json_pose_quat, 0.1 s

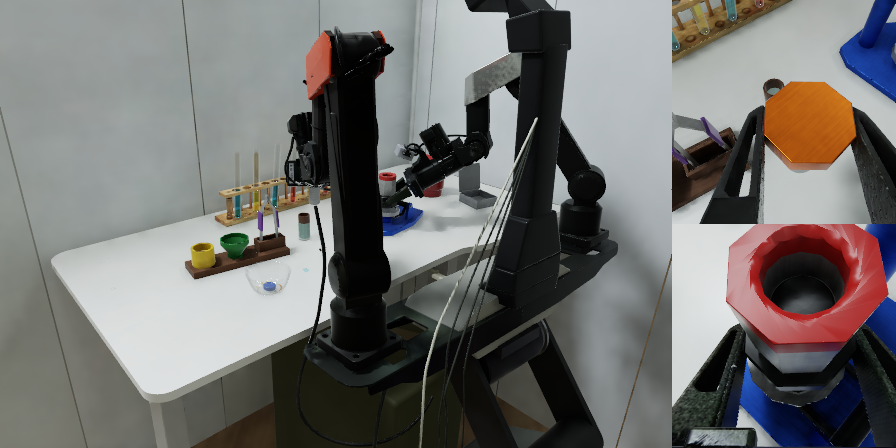R 360 -70 76, 52 67 -52, 79 -61 1, 54. L 317 181 188, 78 -52 -35, -56 -83 0, 42. Camera -496 756 501, 73 -57 -39, -61 -79 0
{"right": {"position": [0.360, -0.070, 0.076], "rotation": [0.213, -0.782, -0.387, -0.440], "gripper": 0.054}, "left": {"position": [0.317, 0.181, 0.188], "rotation": [0.166, 0.785, -0.241, 0.545], "gripper": 0.042}}

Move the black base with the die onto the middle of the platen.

{"right": {"position": [0.359, -0.072, 0.068], "rotation": [0.215, -0.788, -0.382, -0.432], "gripper": 0.042}, "left": {"position": [0.317, 0.181, 0.189], "rotation": [0.166, 0.785, -0.241, 0.546], "gripper": 0.030}}
